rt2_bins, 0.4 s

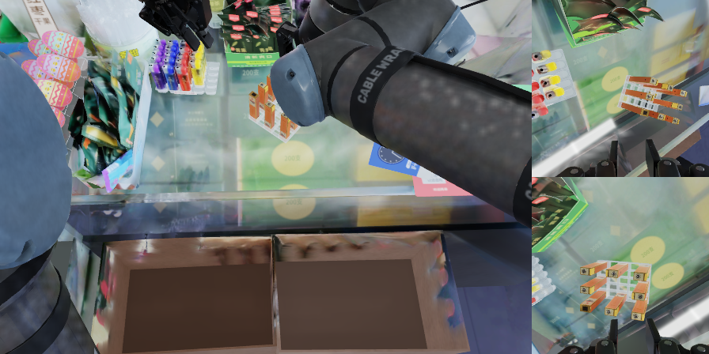R 548 -85 168, 13 20 -97, -58 -78 -24, 28. L 616 85 194, -14 -46 -88, -29 -83 48, 28. Camera 71 -7 753, 45 -2 -89, -3 -100 1

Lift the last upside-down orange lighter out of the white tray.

0 140 152 115 112 139 125 172 129 140 127 117 133 135 173
